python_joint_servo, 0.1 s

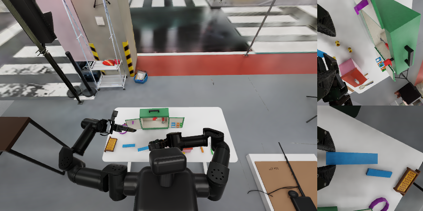R joints -72 -28 99 -120 -30 47 10, 345 124 92, 18 60 -78, 89 24 39, 26. L joints -46 75 -40 -97 89 63 -37, 429 245 238, 18 -80 -57, -50 -58 65, 65. Camera -114 14 1263, 62 3 -79, 2 -100 -2
right.servo_j([-1.260, -0.495, 1.731, -2.098, -0.522, 0.821, 0.180])
right.gripper.move(0.026)
left.servo_j([-0.803, 1.307, -0.693, -1.696, 1.547, 1.095, -0.639])
left.gripper.move(0.065)

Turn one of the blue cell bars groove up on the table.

right.servo_j([-1.275, -0.581, 1.783, -2.202, -0.376, 0.779, 0.125])
right.gripper.move(0.000)
left.servo_j([-0.789, 1.298, -0.704, -1.676, 1.541, 1.082, -0.703])
